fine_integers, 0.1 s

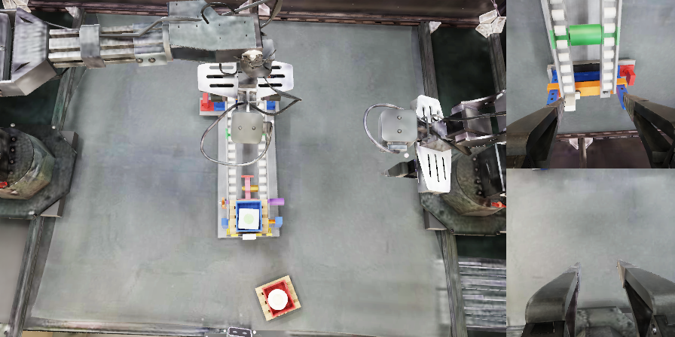R 0 -244 173, 0 41 -91, 100 1 0, 36. L 117 8 170, 12 5 -99, -8 100 4, 61. Camera -209 -11 784, 29 0 -96, 3 -100 1
24,-24439,17329,-19811,-19963,-4272,3584,11670,812,16967,-1134,30143,647,6102

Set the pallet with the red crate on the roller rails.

27,-24448,17315,-19813,-19955,-4277,3576,11314,542,17915,-1007,30150,246,6226
